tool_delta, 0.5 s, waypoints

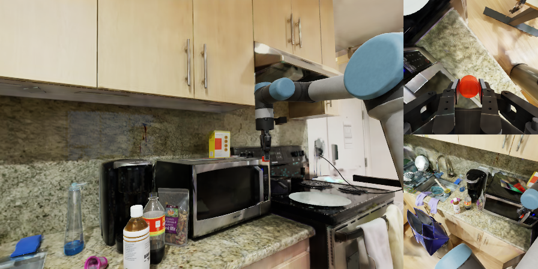R 268 55 856, 0 100 0, -13 0 -99, 28. Camera 296, 0 -5 100, 100 2 0

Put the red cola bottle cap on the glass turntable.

R655373499500500510472
